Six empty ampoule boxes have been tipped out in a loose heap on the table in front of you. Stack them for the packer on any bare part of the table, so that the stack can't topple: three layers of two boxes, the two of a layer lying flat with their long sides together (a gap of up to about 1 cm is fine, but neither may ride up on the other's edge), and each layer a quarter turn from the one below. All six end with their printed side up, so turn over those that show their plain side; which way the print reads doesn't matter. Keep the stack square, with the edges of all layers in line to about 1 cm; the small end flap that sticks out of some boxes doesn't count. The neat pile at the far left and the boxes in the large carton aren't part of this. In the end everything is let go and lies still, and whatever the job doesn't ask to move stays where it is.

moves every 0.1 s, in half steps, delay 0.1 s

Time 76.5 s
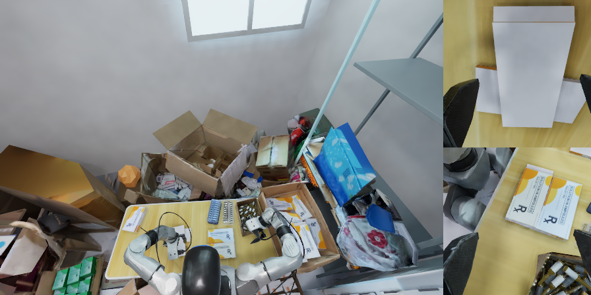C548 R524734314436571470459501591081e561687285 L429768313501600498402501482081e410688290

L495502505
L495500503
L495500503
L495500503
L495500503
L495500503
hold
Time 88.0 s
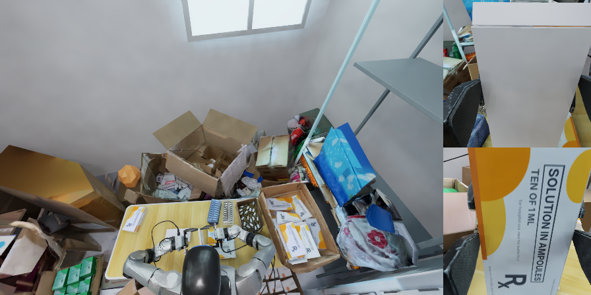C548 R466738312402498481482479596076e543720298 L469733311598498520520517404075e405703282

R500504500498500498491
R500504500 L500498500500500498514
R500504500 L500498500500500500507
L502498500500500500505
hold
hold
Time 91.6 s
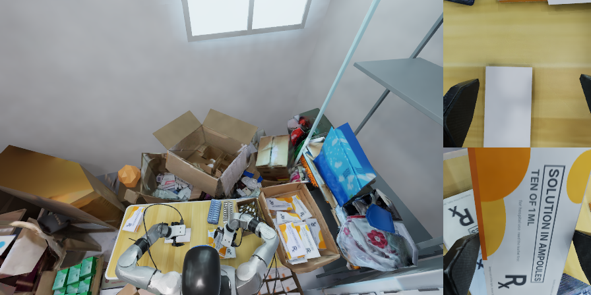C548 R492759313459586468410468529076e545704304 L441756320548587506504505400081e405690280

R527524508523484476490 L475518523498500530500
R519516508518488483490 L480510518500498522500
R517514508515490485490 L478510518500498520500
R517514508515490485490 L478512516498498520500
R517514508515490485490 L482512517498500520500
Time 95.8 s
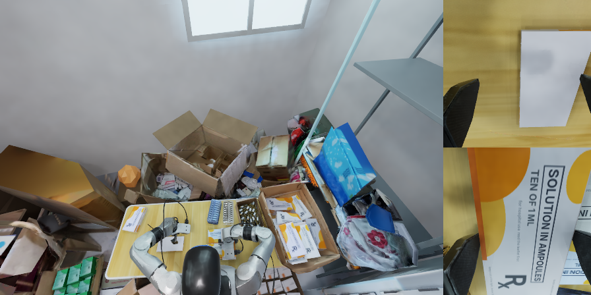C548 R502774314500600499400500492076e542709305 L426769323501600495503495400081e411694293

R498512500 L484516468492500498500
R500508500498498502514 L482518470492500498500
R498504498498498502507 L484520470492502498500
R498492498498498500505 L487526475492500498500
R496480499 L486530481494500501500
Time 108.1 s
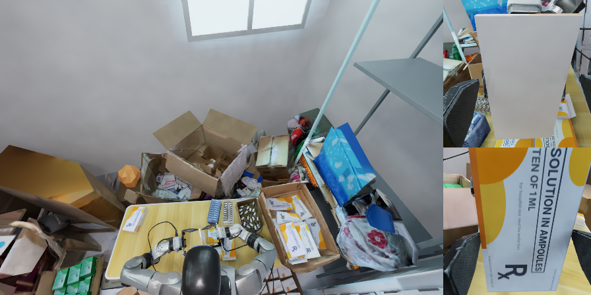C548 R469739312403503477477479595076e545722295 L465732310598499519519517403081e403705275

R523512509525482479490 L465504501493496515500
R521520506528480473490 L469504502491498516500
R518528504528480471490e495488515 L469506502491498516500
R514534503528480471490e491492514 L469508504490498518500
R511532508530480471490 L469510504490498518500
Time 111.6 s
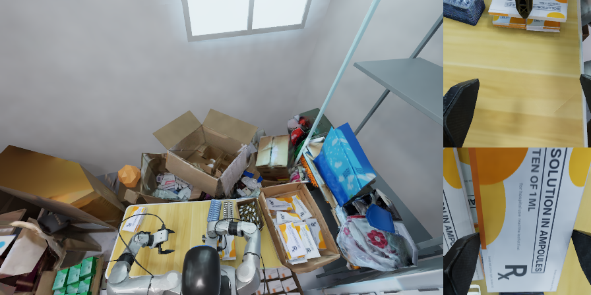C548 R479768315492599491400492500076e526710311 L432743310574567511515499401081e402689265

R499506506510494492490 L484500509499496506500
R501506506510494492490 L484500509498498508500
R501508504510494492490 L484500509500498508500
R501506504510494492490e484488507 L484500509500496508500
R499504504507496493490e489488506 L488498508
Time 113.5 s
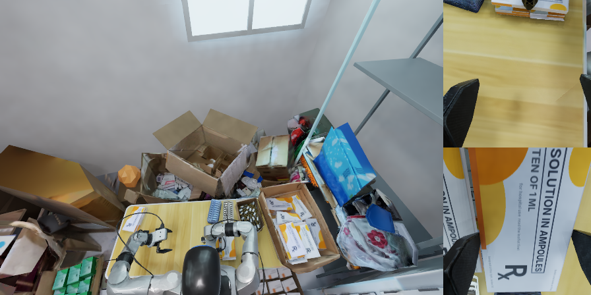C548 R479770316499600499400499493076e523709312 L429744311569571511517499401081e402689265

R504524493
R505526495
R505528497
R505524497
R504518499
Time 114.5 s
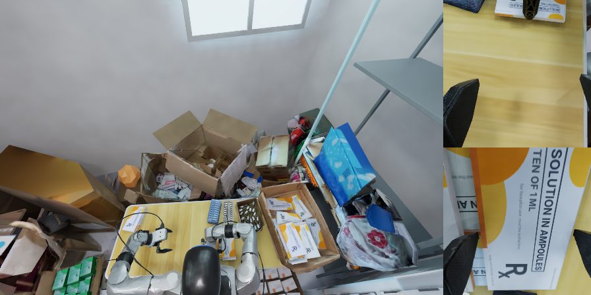C548 R479775315497600499400497492081e522711311 L429744311570571511517499401081e402689265

R505504497
R503498495500500488500
R502494492500500478500
R502490492502500470500
R501488496502502468500
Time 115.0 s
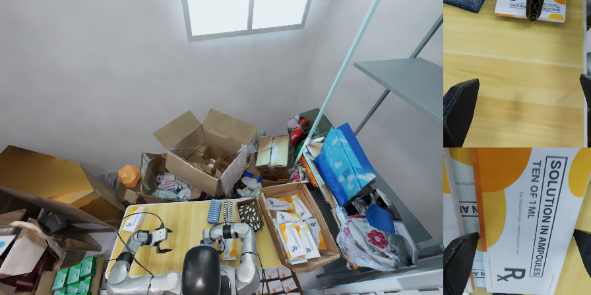C548 R478775314507600499401507491081e519711311 L429744311570571511517499401081e402689265

R513492498502504478500
R522496502500504490500
R527498506e513476509
R521498498e509476508
R509490496
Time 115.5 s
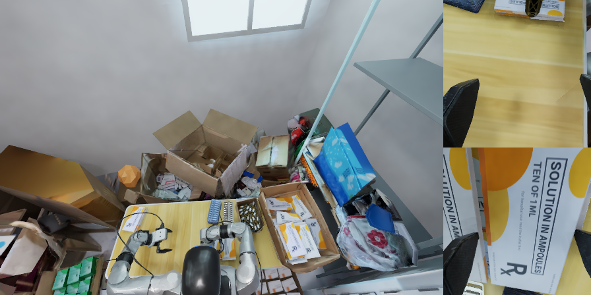C548 R482774314516599500402516492081e517709312 L429744311570571511517499401081e402689265

R501482494
R504446501
R514414503
R525398507e536420512
R530400502e538416506
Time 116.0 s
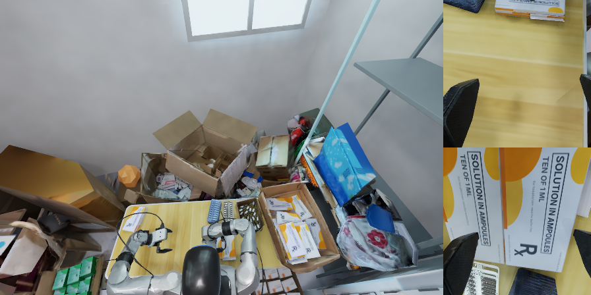C548 R486762316517599501402517493081e520701314 L429744311570571511517499401081e402689265

R521438496
R509478487
R496496491
R496496497
R496496499
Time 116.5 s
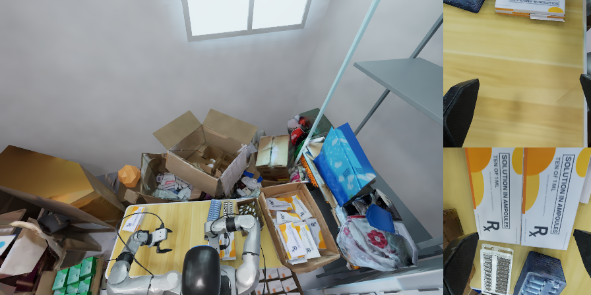C548 R489754316517599500402517493081e524693315 L429744311570571511517499401081e402689265

R496496499
R498496502
R498496502
hold
hold
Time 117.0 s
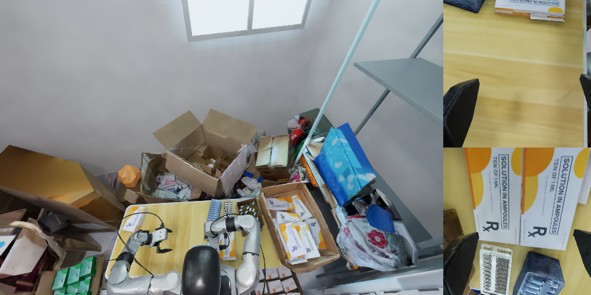C548 R488754315516599499402516492081e524693315 L429744311570571511517499401081e402689265

hold
hold
hold
hold
hold
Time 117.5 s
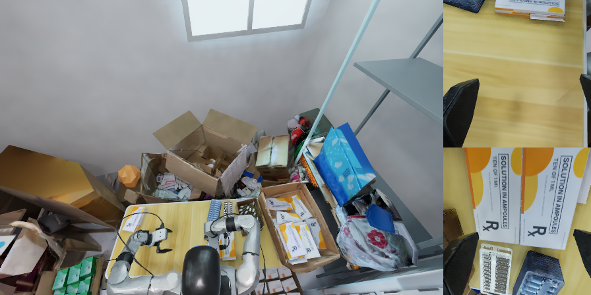C548 R488754315516599499402516492081e524693315 L429744311570571511517499401081e402689265

hold
hold
hold
hold
hold
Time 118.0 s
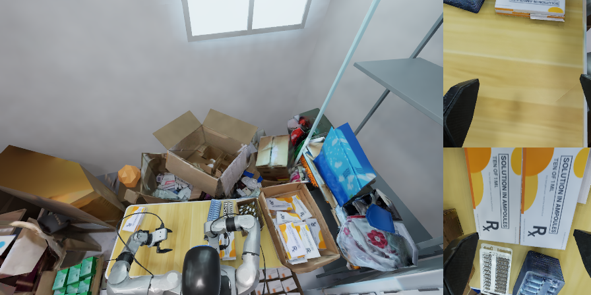C548 R488754315516599499402516492081e524693315 L429744311570571511517499401081e402689265

done
